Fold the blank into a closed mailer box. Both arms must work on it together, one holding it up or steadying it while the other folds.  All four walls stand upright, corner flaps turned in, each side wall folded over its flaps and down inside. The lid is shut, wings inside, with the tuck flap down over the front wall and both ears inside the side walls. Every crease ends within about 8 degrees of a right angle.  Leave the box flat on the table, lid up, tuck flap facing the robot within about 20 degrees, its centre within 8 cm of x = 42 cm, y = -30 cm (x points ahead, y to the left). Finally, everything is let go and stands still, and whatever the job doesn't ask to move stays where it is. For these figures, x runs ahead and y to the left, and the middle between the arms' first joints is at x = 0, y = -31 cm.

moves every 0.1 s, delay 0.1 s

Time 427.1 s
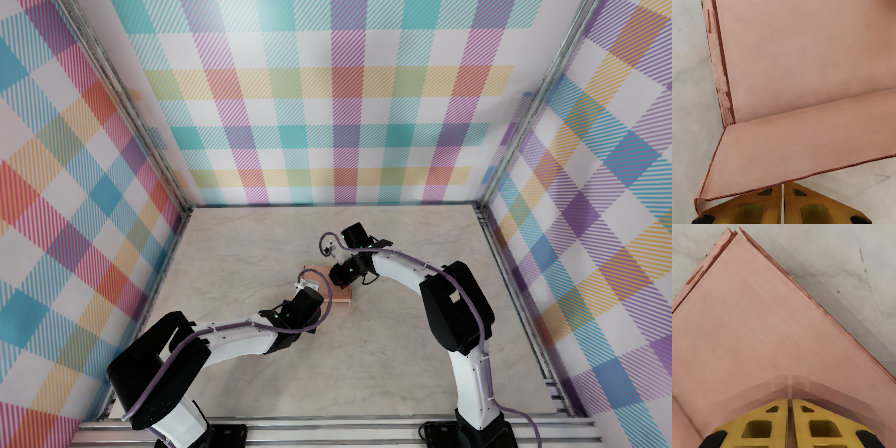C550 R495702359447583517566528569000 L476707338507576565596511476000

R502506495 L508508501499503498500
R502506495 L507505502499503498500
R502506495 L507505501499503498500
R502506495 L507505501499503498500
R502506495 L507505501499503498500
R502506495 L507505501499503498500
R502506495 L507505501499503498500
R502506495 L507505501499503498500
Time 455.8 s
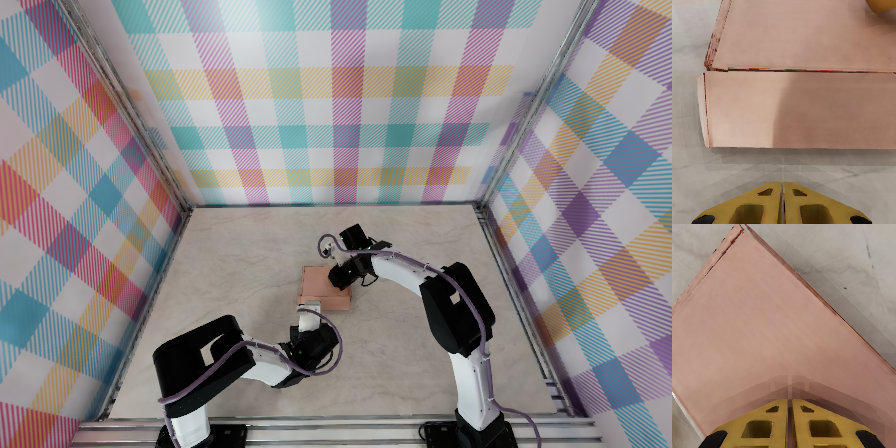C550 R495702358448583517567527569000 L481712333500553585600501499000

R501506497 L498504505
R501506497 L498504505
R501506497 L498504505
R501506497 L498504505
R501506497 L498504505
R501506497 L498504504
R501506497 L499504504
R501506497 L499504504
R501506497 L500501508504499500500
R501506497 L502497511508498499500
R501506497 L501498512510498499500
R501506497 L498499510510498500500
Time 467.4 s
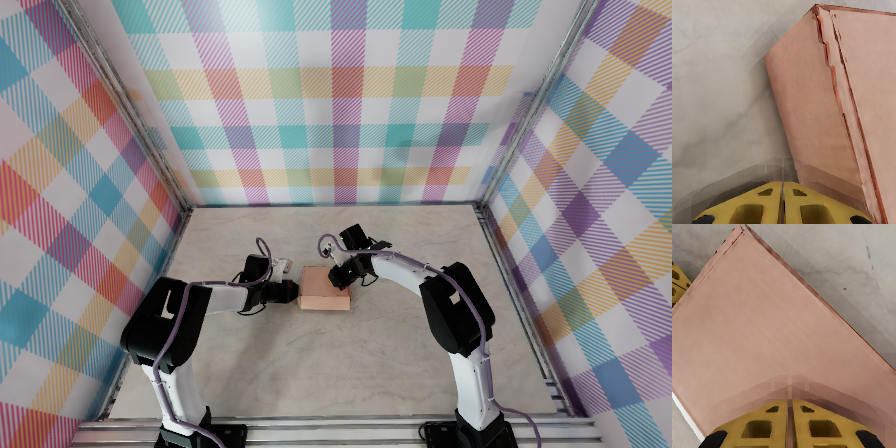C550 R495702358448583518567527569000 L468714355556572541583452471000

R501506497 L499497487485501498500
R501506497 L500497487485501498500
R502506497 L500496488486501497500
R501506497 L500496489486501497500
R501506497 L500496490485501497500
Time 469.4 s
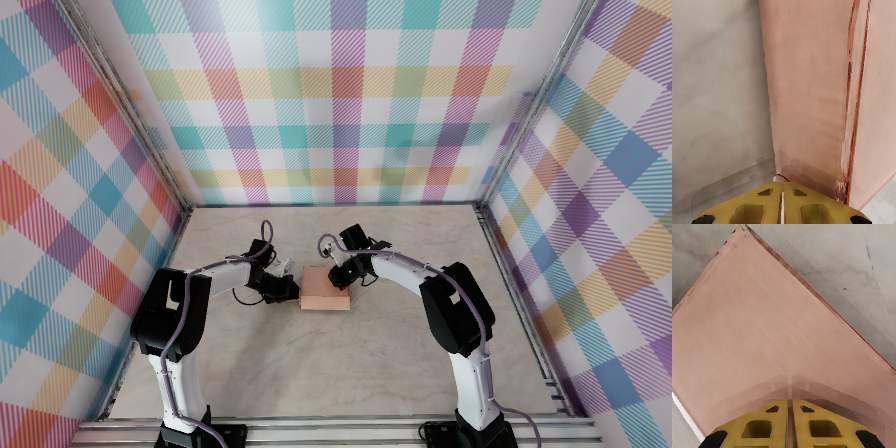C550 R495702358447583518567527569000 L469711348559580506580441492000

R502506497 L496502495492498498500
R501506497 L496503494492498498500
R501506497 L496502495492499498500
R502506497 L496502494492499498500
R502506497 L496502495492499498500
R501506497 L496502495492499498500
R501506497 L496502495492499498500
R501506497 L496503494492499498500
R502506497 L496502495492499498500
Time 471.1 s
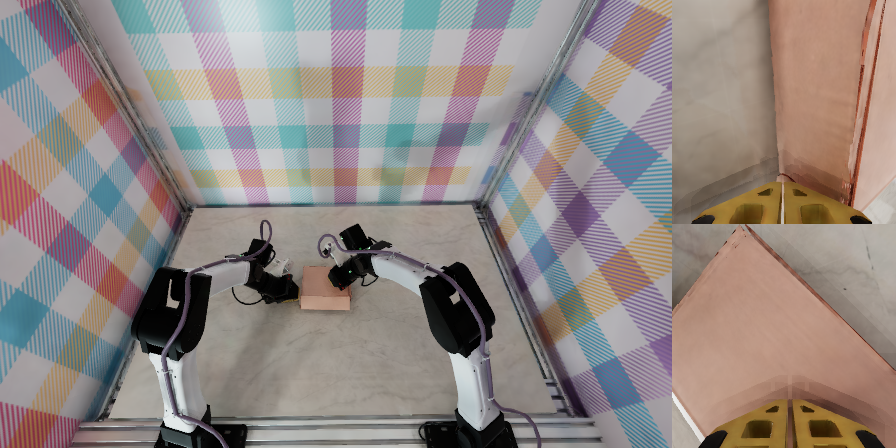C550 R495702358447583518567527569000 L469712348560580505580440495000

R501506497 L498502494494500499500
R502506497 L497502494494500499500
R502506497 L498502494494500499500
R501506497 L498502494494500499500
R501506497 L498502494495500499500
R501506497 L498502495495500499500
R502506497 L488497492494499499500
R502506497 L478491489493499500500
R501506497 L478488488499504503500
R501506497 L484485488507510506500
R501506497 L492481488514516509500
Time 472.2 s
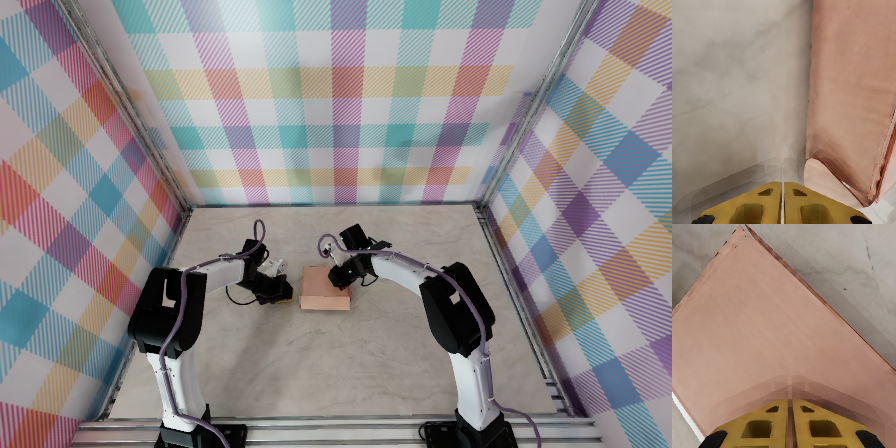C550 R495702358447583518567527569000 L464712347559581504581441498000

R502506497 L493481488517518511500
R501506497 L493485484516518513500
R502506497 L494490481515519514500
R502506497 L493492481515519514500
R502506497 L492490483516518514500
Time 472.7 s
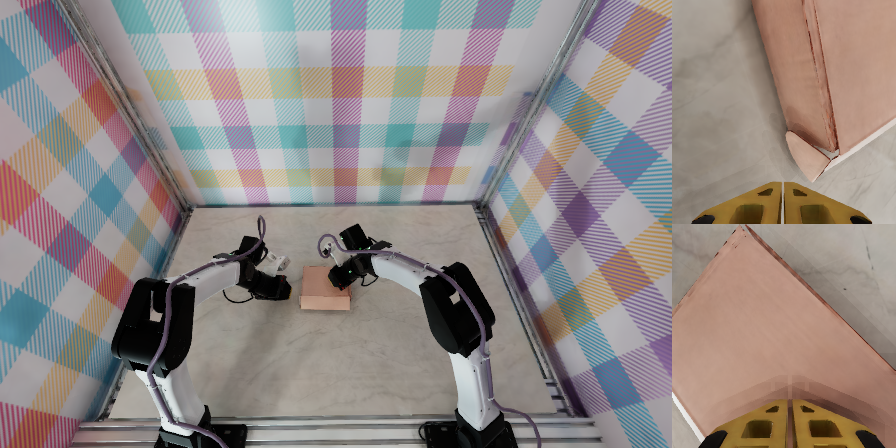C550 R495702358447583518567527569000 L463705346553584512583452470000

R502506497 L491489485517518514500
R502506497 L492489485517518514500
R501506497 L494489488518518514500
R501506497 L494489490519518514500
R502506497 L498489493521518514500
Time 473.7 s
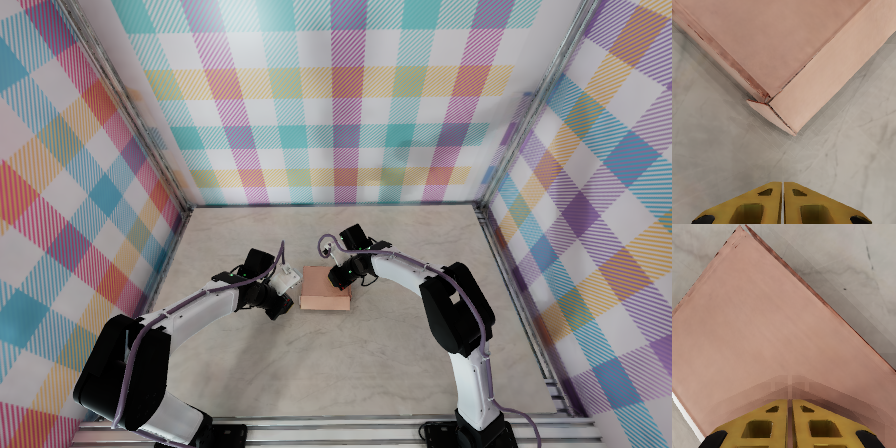C550 R495702358447583518567527569000 L465700337539588528567494426007

R502506497 L508495506524516512540
R502506497 L508494506524516512540
R502506497 L508493506524516512534
R502506497 L509492507524515512515
R502506497 L509492507525515512500
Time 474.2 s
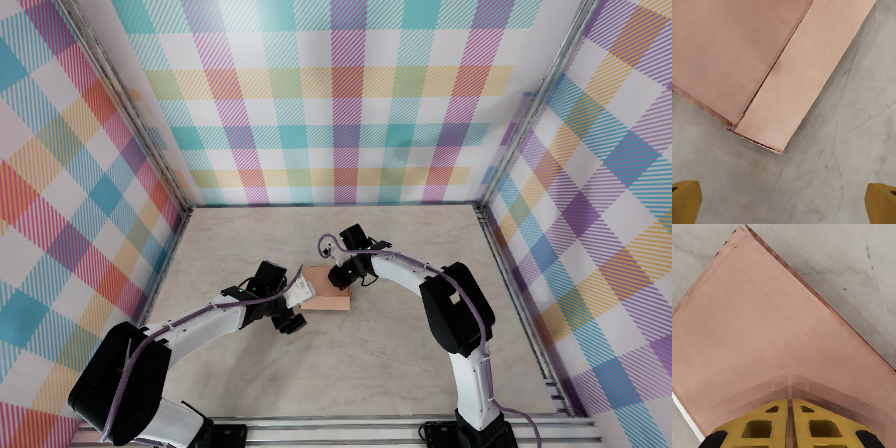C550 R495702358447583518567527569000 L470701335536585539548518414078

R502506497 L509492508525515511500
R501506496 L509491508525515511500
R501506497 L511489510526515510500
R502506497 L512489510526515510500
R502506497 L512489511526515510500
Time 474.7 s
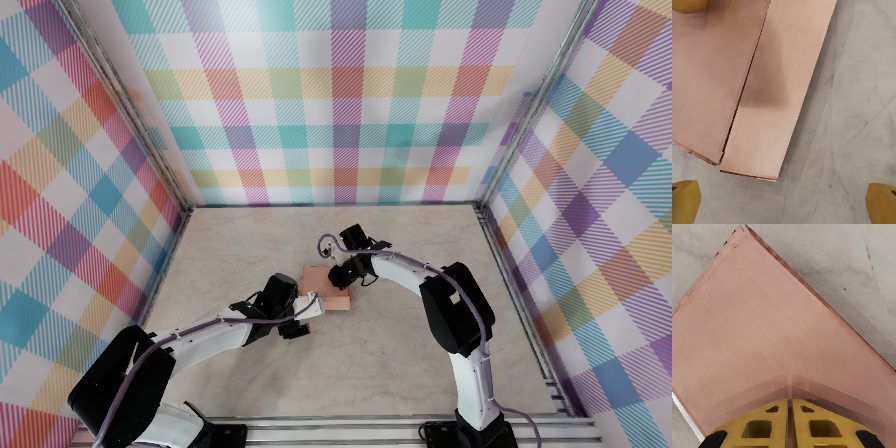C550 R495702358447583518567527569000 L475703333536579549526542413079

R502506497 L510491512526515510500
R502506497 L508495513525515510500
R502506497 L505501513519512509500
R501506497 L503506513514509508500
R501506496 L502508512509506507500
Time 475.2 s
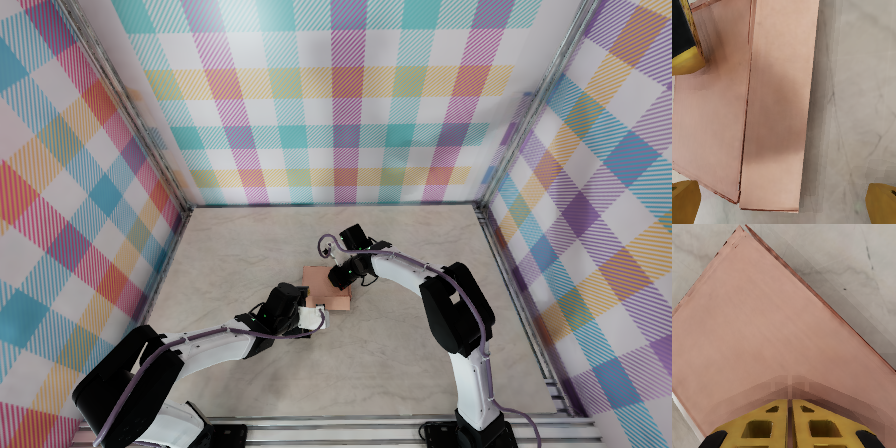C550 R495702358447583518567527569000 L479703335540570558505562422079

R502506497 L500508511507503505500
R502506497 L499506509505501504500
R502506497 L498505510504500503500
R501506496 L498505510504499502500
R502506497 L498506510504499502500
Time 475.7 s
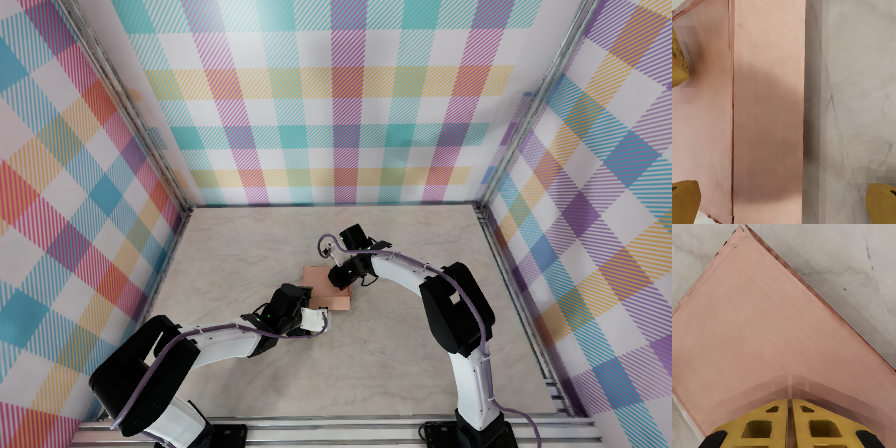C550 R495702358447583518567527569000 L480707336541570559499564424079

R502506497 L497505510503499502500
R502506496 L497503509503499502500
R502506497 L496501508503498502500
R502506497 L496502508503498502500
R502506497 L495502507502498502500
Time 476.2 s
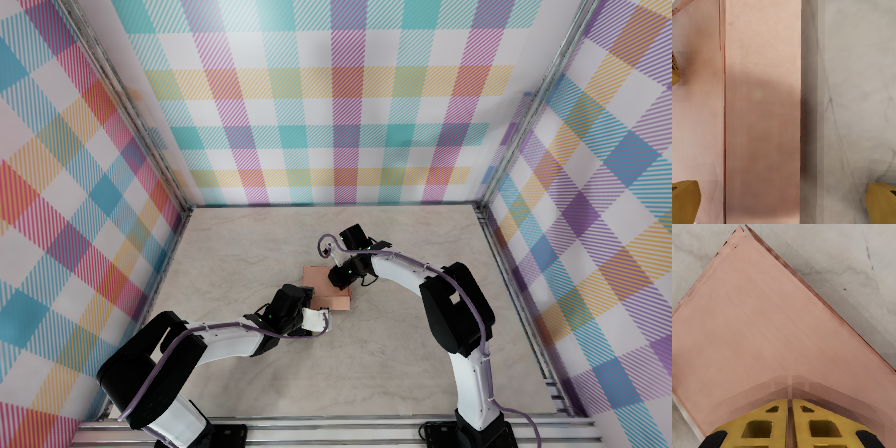C550 R495702358447583518567527569000 L481708337541570559498565424079

R502506497 L495502507502498502500
R502506497 L495502507502498502500
R502506497 L495502507502498502500
R502506497 L495502507502498502500
R502506497 L495502507502498502500
R501506496 L495502507502498502500
R502506496 L495502506502498502500
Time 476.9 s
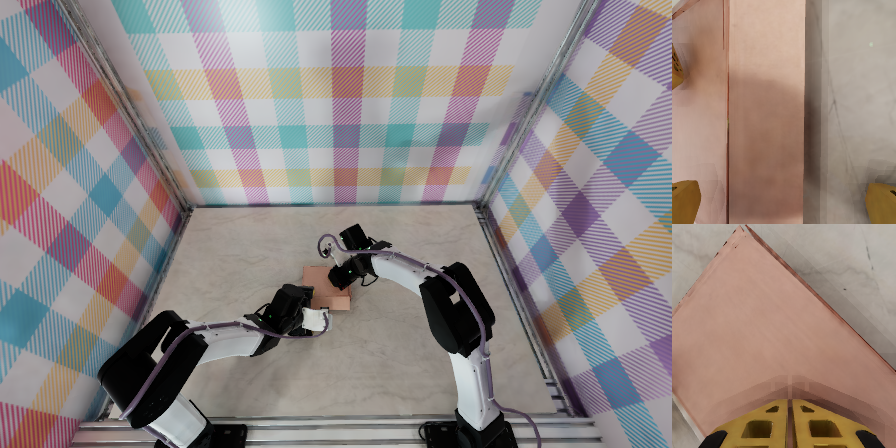C550 R495702358447583518567527569000 L481708338541569560499566425079

R502506497 L495503504501498503500
R502506497 L495503502
R502506497 L495503501
R502506497 L495503501
R502506497 L495503501
R502506496 L495503501
R502506497 L495503501
R501506497 L496503501
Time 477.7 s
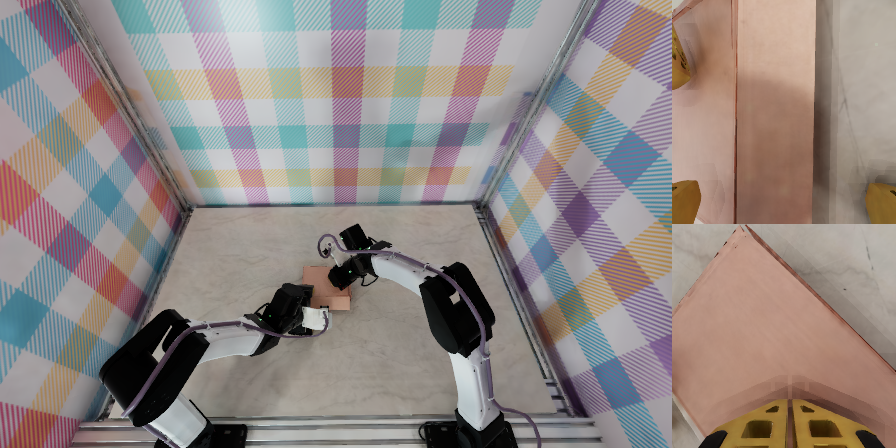C550 R495702358447583518567527569000 L481708339541568561499567426079

R502506497 L496503500
R502506496 L497503499
R502506497 L497504499
R502506497 L497504499
R502506497 L497504502
R502506497 L497504505498500501500
R502506496 L498503507
R502506497 L498503507
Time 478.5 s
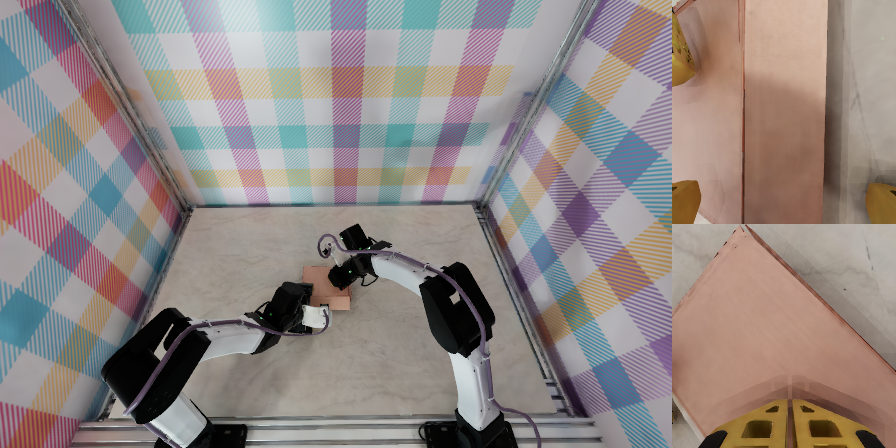C550 R495702358447583518567527569000 L480708341539568562499568427079

R502506496 L500503506
R502506497 L501503505497502501500
R502506497 L501504502497502500500
R502506496 L501503501497502500500
R502506496 L501503501497502500500
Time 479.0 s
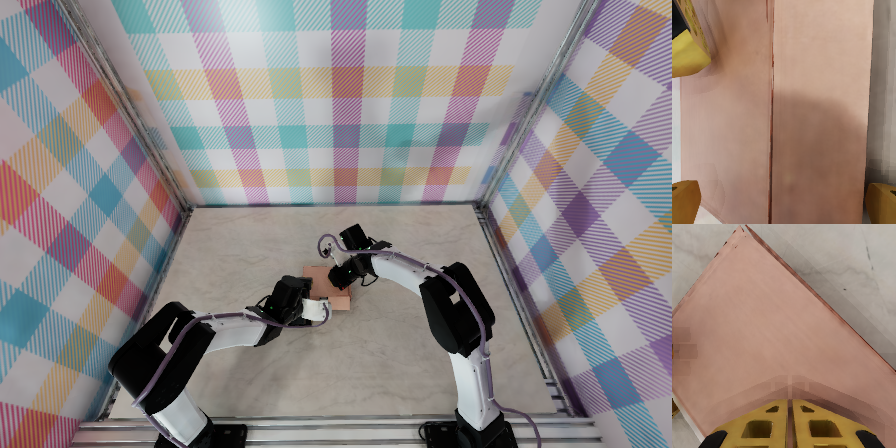C550 R495702358447583518567527569000 L479708345538568563499569427079

R502506497 L501503502497502500500
R502506496 L502503500497502500500
R502506497 L503503497497502500500
R502506496 L503503495496502500500
R502506497 L503503495496502499500
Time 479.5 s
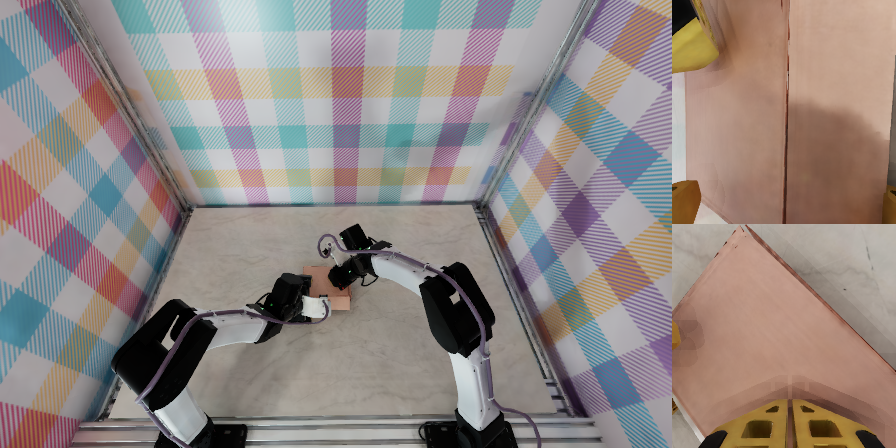C550 R495702358447583518567527569000 L479708347537567564499569428079

R502506496 L503503495497502499500
R502506496 L503503495497502499500
R502506496 L503503495497502499500
R502506497 L503503495497502499500
R502506497 L503503495497502499500
R502506497 L503503495497502499500
R502506496 L503503495497502499500
R502506496 L503503495497502499500
R502506497 L503503495497502500500
R502506496 L502503495497502500500
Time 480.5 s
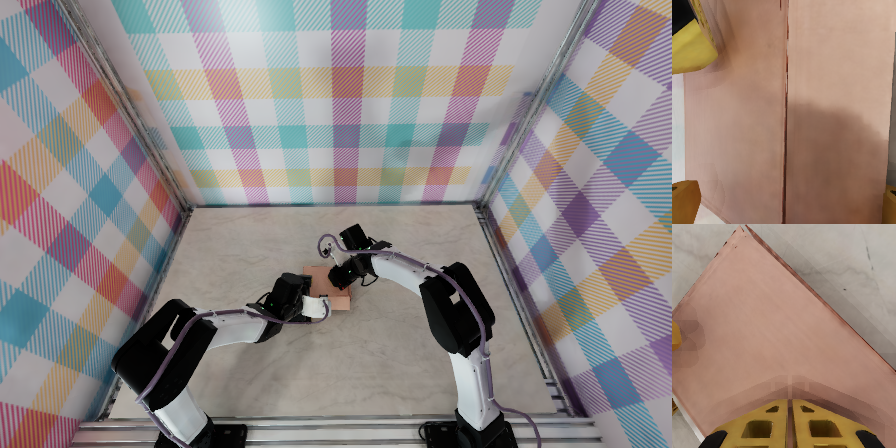C550 R495702358447583518567527569000 L479708347537568564499569427079

R502506496 L501503496
R502506496 L501502496
R502506496 L501502497
R502506497 L501502497
R502506496 L501502497
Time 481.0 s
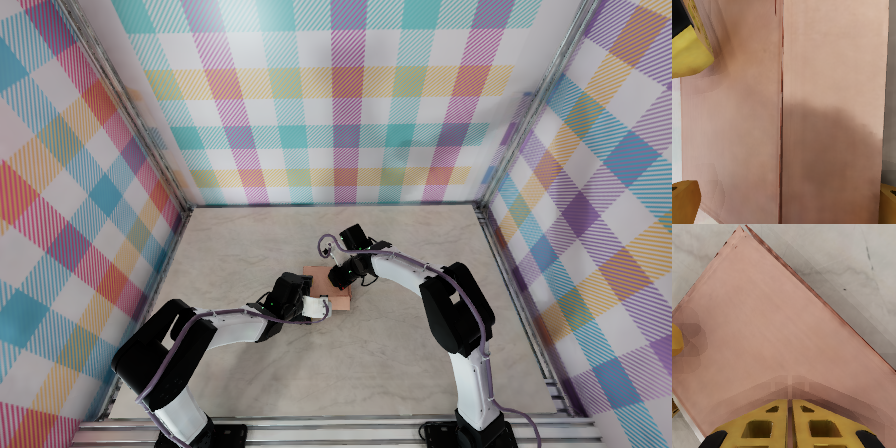C550 R495702358447583518567527569000 L479708347538568562499568427079

R502506496 L500502497
R502506497 L500502497
R502506496 L500502497
R502506496 L500502497
R502506496 L500502497
R502506496 L500502497
R502506496 L499500495
R502506496 L499498493498500501500
R502506496 L498495492
R502506496 L498492491
R502506496 L498488492
R502506496 L499485494
R502506496 L500482497
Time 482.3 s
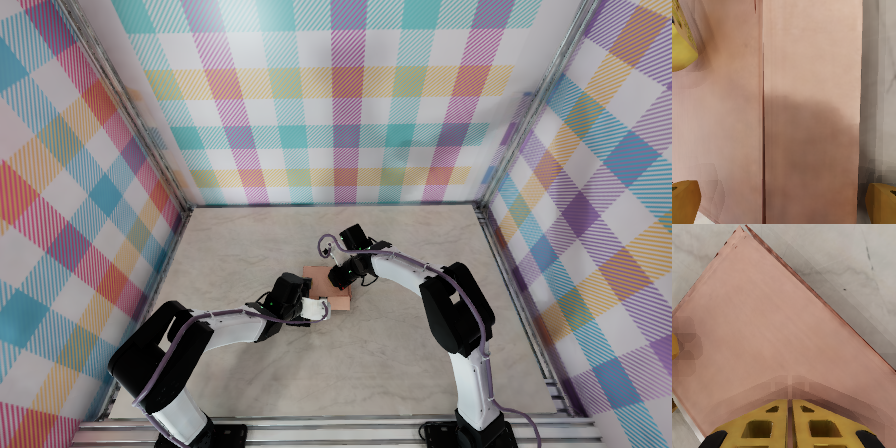C550 R495702358447583518567527569000 L478709344537572559497565424079

R502506496 L501478499503499498500
R502506496 L503474502504499497500
R502506496 L504471505505499497500
R502506496 L506468508506499496500
R502506497 L507465511507499495500
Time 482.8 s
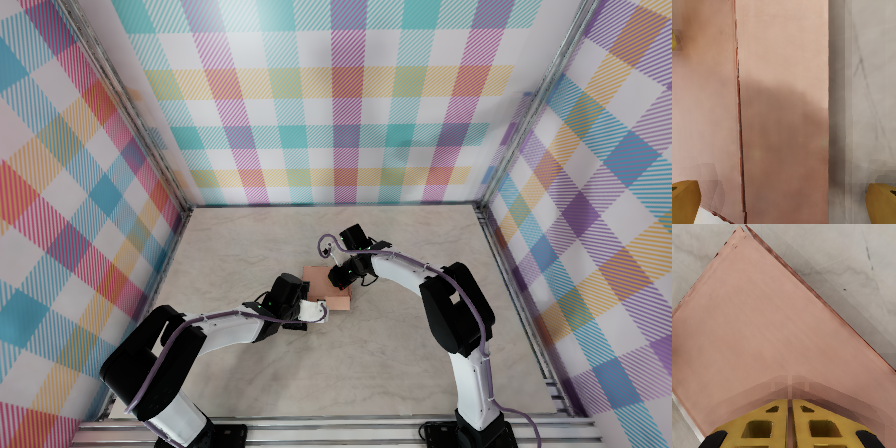C550 R495702358447583518567527569000 L477708342535575556495561421079

R502506496 L507464512508499495500
R502506496 L507465513508499495500
R502506496 L508465514508499495500
R502506496 L508465515508499495500
R502506496 L507466514509499495500
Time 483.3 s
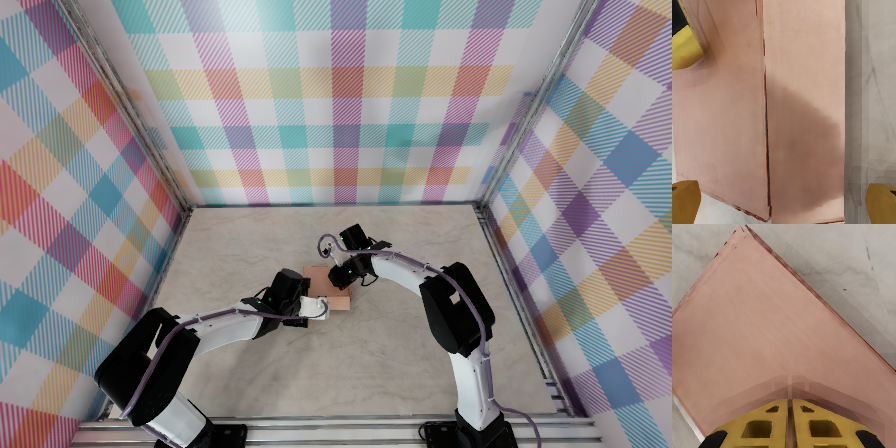C550 R495702358447583518567527569000 L477705342536575555495561421079

R502506496 L506469513509499495500
R502506496 L505471511509499495500
R502506496 L505472511509499496500
R502506496 L505472512509499496500
R502506496 L505472512509499496500
R502506496 L505472512509499495500
R502506496 L505472512509499495500
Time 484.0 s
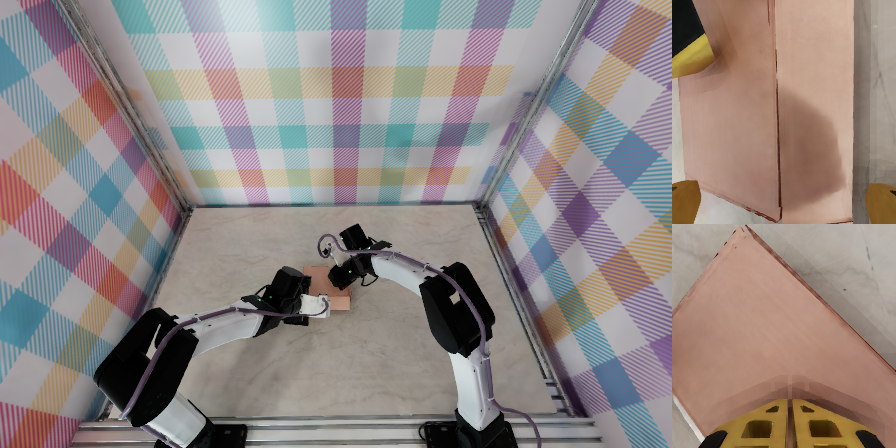C550 R495702358447583518567527569000 L478704343536575555495561421079

R502506496 L505472512509499495500
R502506496 L505472512509499496500
R502506497 L505472512509499496500
R502506496 L504472512509499496500
R502506496 L504472513509499495500
R502506496 L505471513509498495500
R502506496 L505471513509498495500
R502506496 L504471513509498496500
R502506496 L504472513509498496500
R502506496 L504472513509498496500
R502506496 L504472512510498496500
R502506496 L504472513510498495500
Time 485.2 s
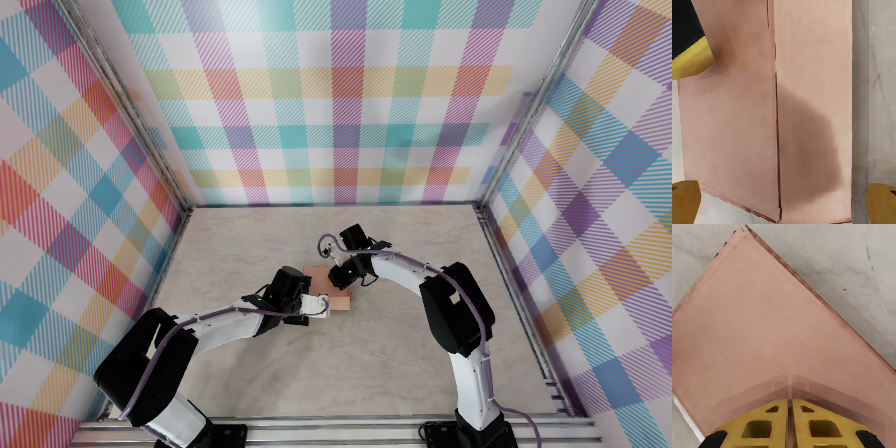C550 R495702358447583518567527569000 L478704343536576555494560420079

R502506496 L504472513510498495500
R502506496 L504472513510498495500
R502506496 L504472513510498495500
R502506496 L504472513510498495500
R502506496 L504475512509498496500
R502506496 L503481511507498497500
R502506496 L502489508505498499500
R502506496 L501493507504499499500
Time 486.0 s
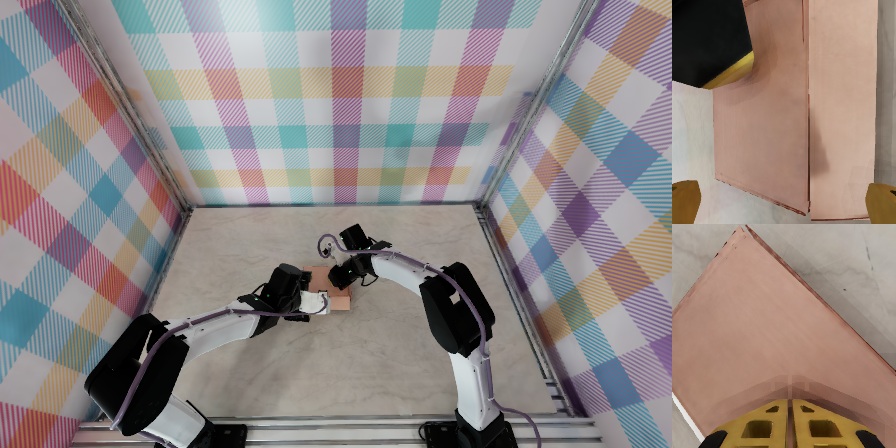C550 R495702358447583518567527569000 L479698344539572558497564423079

R502506496 L501493507503499499500
R502506496 L502493499505498498500
R502506496 L502494490506498498500
R502506496 L504502487507498497500
R502506496 L504514486505498498500
R502506496 L502528491503498499500
R502506496 L499535495501497501500
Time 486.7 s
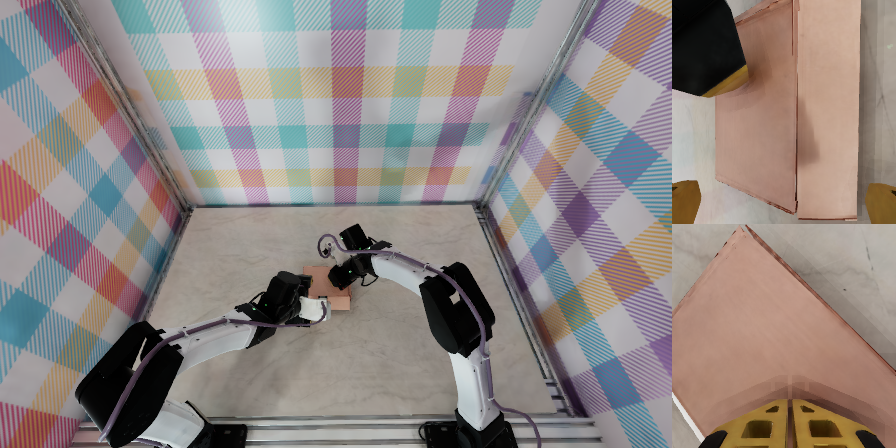C550 R495702358447583518567527569000 L480698340542567561498568426079

R502506496 L497533497499497502500
R502506496 L495528495497497503500
R502506496 L497517496499498502500
R502506496 L498513496
R502506496 L497514500498498502500
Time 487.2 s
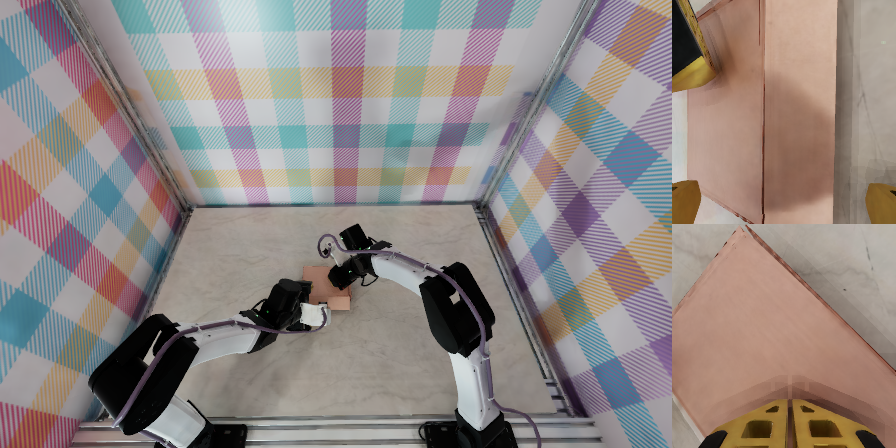C550 R495702358447583518567527569000 L480704340541568561499567426079

R502506496 L497516503498499503500
R502506496 L497516508498499503500
R502506496 L499514511498499503500
R502506496 L499509516
R502506496 L499507518
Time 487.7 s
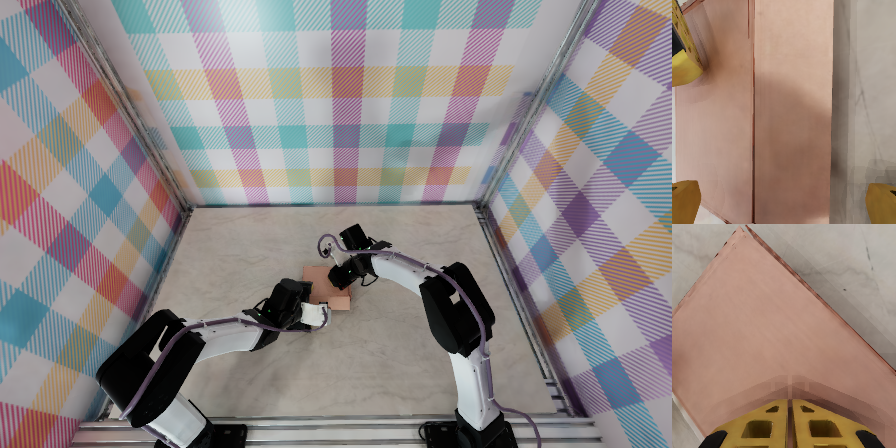C550 R495702358447583518567527569000 L480706340540569560498566425079

R502506496 L498509516
R502506496 L498511514
R502506496 L499512509
R502506495497499498500 L500511505
R502506495497499498500 L500506502
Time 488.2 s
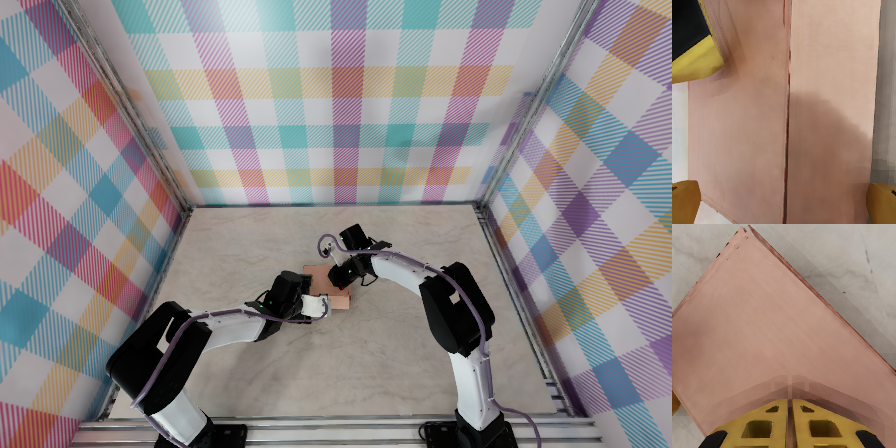C550 R494702358447583518566527570000 L479706346539569562500567426079

R502506495497499498500 L499503501
R503506495497500498500 L499500501
R502506495497500498500 L499497501
R503506495497499498500 L499494501
R502506495497499498500 L499491500
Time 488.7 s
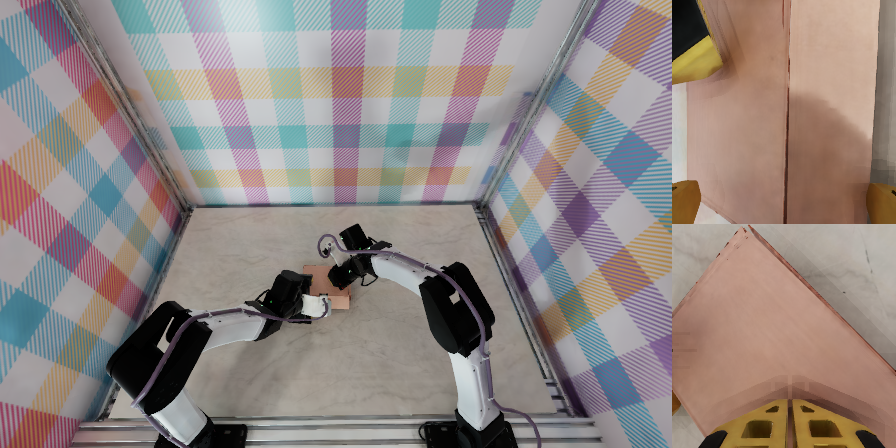C550 R494702358447583518566527570000 L479706346539569561499567425079

R502506495497500498500 L500488501
R502506495497500498500 L501485502
R503506495497499498500 L501487504
R503506495497500498500 L502489504
R503506494497499498500 L502490505
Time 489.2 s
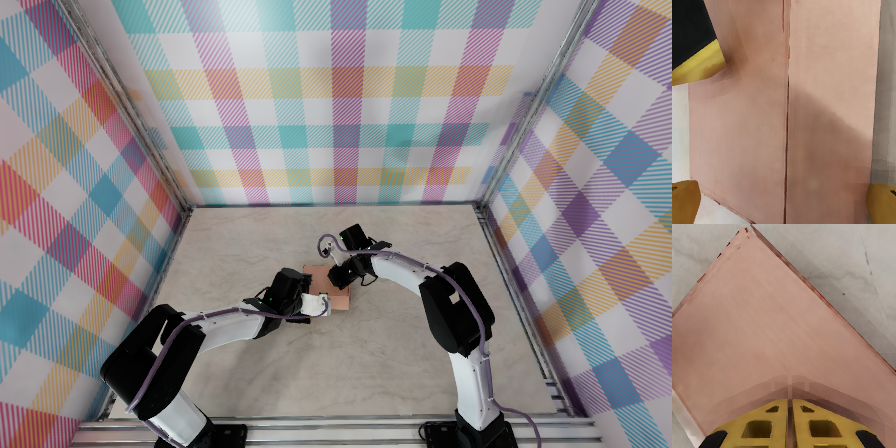C550 R494702359447583518566527570000 L479704345538571559498565424079

R503506494497499498500 L502491505503500499500
R503506494497499498500 L502491505503500499500
R503506494497500498500 L502491505503500499500
R503506494497500498500 L502491505503500499500
R503506494497500498500 L502491505503500499500
R503506494497499498500 L502491505503500499500
R503506494497499498500 L502491505503500499500
R503506495497500498500 L502491505503500499500
R503506495497500498500 L502492505503500499500
R503505495497500498500 L502493505503500499500
R503505495497499498500 L502494505
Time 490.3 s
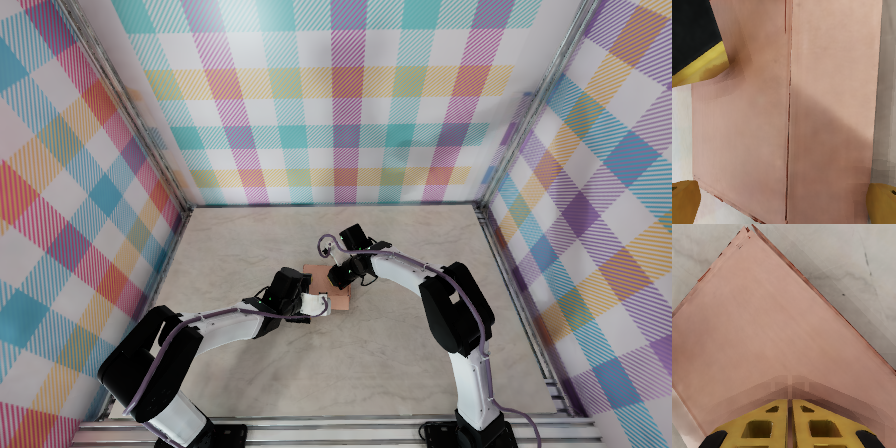C550 R494702359447583518566527570000 L479704345538571559498565424079

R502505495497499498500 L502494505
R502505495497500498500 L502494505
R502505495497500498500 L502494505
R502505495497500498500 L502494505
R502505495497499498500 L502494505
R503505495497500498500 L502495505
R503505495497500498500 L502495505
R502505495497499498500 L502495505
R503505495497499498500 L502495505
R503505495497500498500 L502495505
R503505495497500498500 L502495505
R503506494497500498500 L502495499503499499500
R504506493496499498500 L501496492503499499500
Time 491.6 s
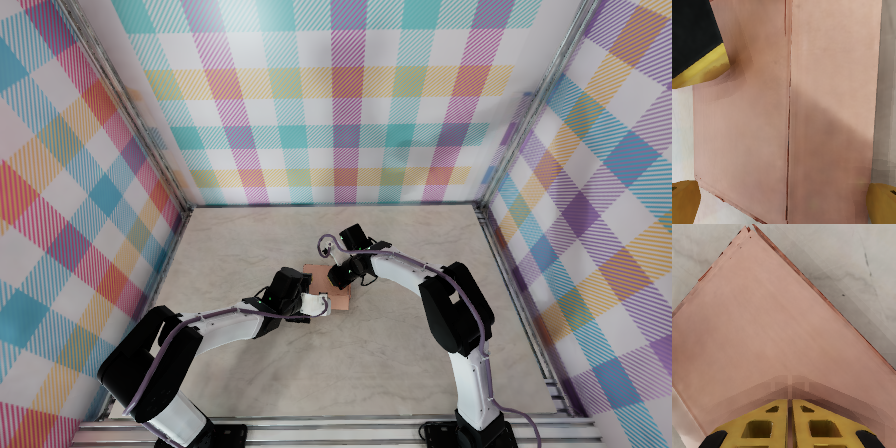C550 R494702359447583519566527570000 L479703345538571559497565424079

R504500493496499497500 L502496485503499499500
R504494493495499497500 L501499479503499498500
R503486495495500497500 L502511481
R501479498497500498500 L499525483
R500479500 L492542483493499504500
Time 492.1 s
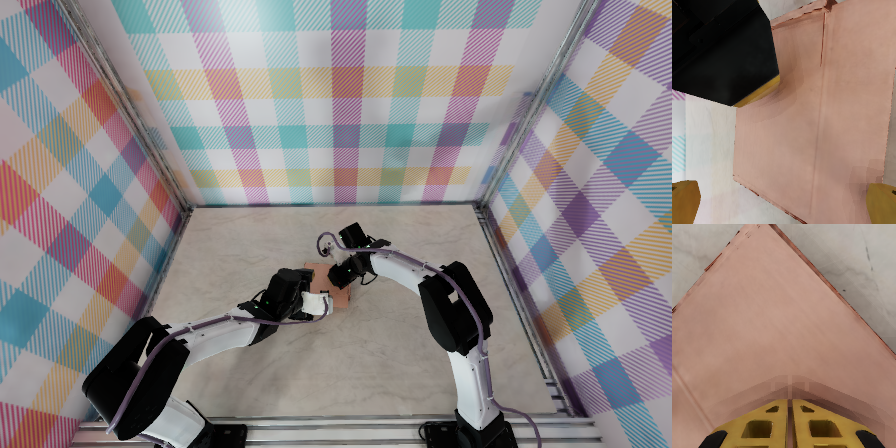C550 R495702358449584516567528569000 L482695346543562566501573431079

R498480503 L489552480490499506500
R497481513503499502500 L488555477487499508500
R496482523504499503500 L487553476486499508500
R495487528505499503500 L487546477487499508500
R496491526506499504500 L488544477487499507500
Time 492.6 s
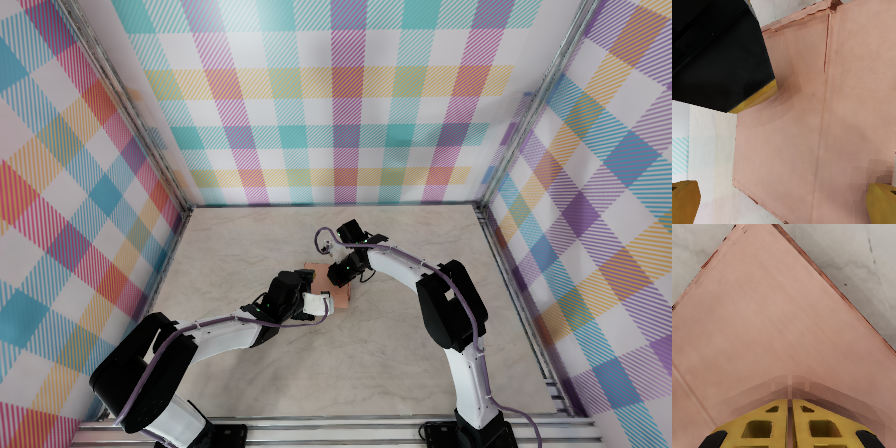C550 R494702359450586513568529568000 L482697346543560568502574433079

R499491519505499503500 L487545476487499508500
R501495514505499503500 L487545480487499508500
R501499513505499502500 L488545484487500508500
R502502512505499502500 L488545488487500508500
R502505512505499501500 L490542490488500507500
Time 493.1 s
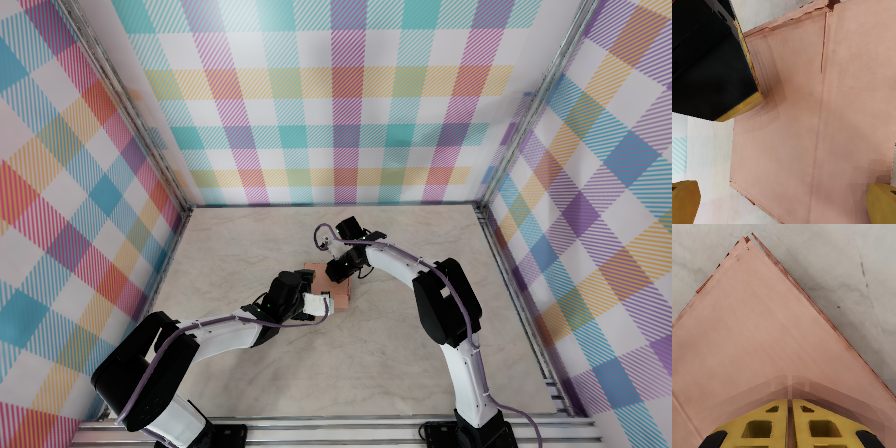C550 R493702362449585513567530568000 L482698346543561567502574432079

R503506511504499501500 L490537492489500507500
R504507509504499500500 L490534493490500506500
R504507508503499500500 L491534493490500506500
R505507508503499499500 L491535493489501507500
R505507507503499499500 L492536491489501507500
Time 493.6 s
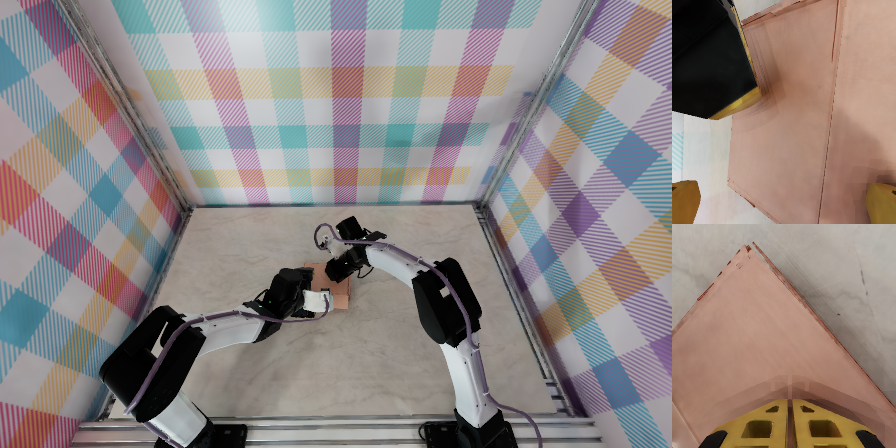C550 R492702363448584513566530568000 L482699349541561567503573432079

R505507507503499499500 L492536488489501507500
R505507507503500499500 L491538483488502507500
R505507507503500499500 L491539482488502507500
R505507507503500499500 L491539482488502507500
R505507507503500499500 L491539482488502507500
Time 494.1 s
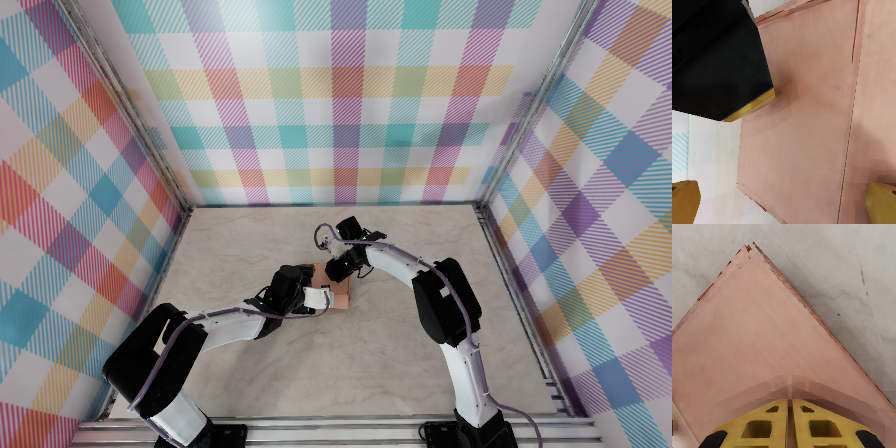C550 R492702363448584513566530568000 L482698351541560568503574433079

R505507507503500499500 L491539482488502506500
R505507507503500499500 L491539482488501506500
R505507507503500499500 L491539482488501506500
R505507507503500499500 L492539482488502506500
R505507507 L492539482488502506500
R505507507503500499500 L491539482488502506500
R506507507 L492539482488502506500
R506507507 L492539481488502506500
R505507507 L492539481488502506500
R506507507 L492539481488502506500
R506507507 L492539481488502506500
R505507507 L492539481488502506500
R506507507 L492536482488501506500
R506507507503500499500 L491533482489501506500
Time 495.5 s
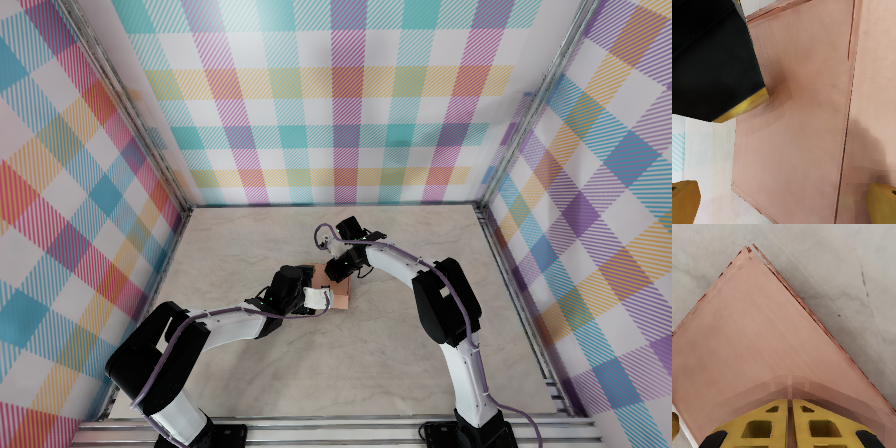C550 R492702363447584513566531569000 L482700351541561568503573432079

R506507507503500499500 L491530482490501506500
R506507507503500499500 L491525484491500506500
R506507507503500499500 L491520486493500505500
R506507507503500498500 L493517488494500504500
R506507507503500498500 L493515489494500504500
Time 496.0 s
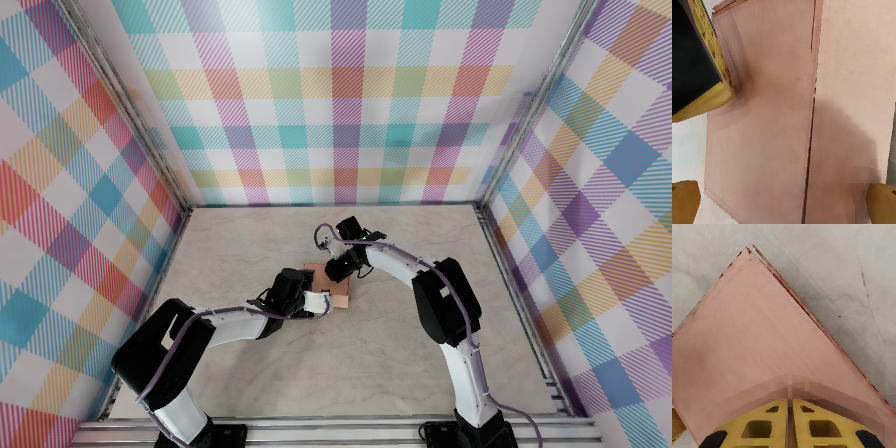C550 R492702363447584514566531569000 L481704350541565564501570429079

R506507507503500498500 L493514489495500504500
R506507507503500498500 L494514489495500504500
R506507507503500498500 L494513490495500504500
R506507507503500499500 L494513490495500503500
R507501504501500498500 L493509481494502504500
R507494502500500497500 L492505472493503505500
R505486503501500497500 L493497467494505504500
R503477504 L497483468498506501500
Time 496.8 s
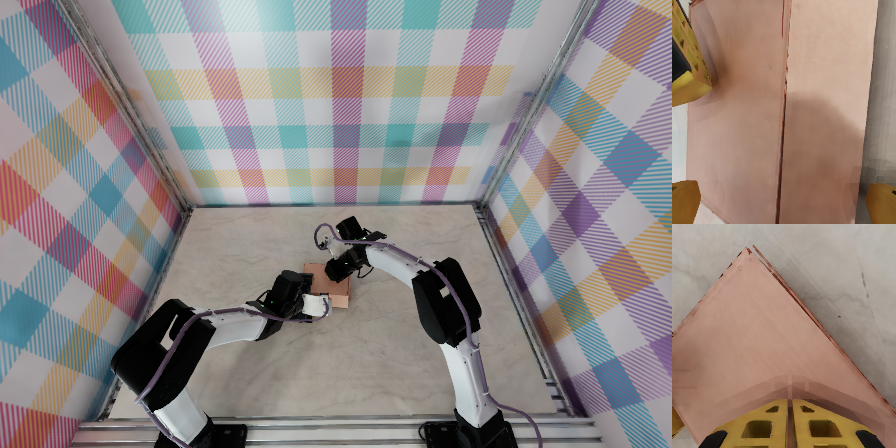C550 R492702363447584514566531569000 L480707348539567562499568427079

R503477505503500499500 L501486479501505499500
R503478507504500500500 L503497487501504499500
R505481517505500501500 L501514489499503501500
R507480526505500502500 L501520491499503501500
R505480526506499502500 L502517492
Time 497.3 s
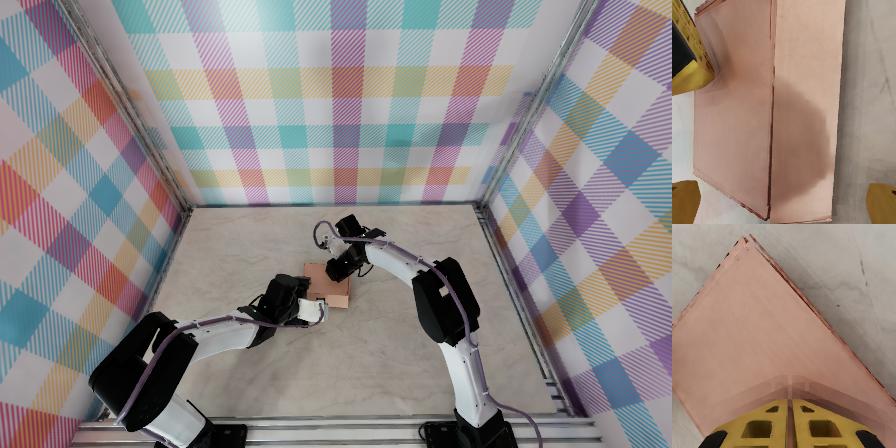C550 R493702362450586511567531567000 L478703343541567561497568427079

R506487523506499502500 L502512494499502500500
R505492517506498502500 L502505496
R502493515506498502500 L502504497500502500500
R501492514506498502500 L502506497
R502492514506499502500 L502507497
